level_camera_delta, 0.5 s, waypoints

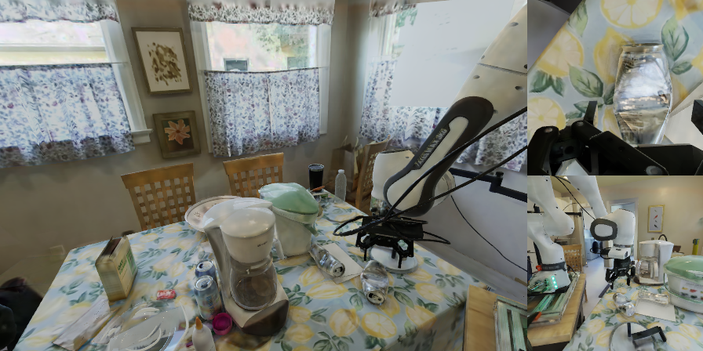R 325 522 546, -1 99 -11, -91 3 42, 88. Camera 639, -2 36 93, 100 6 0

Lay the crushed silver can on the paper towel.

R478594473487501509501
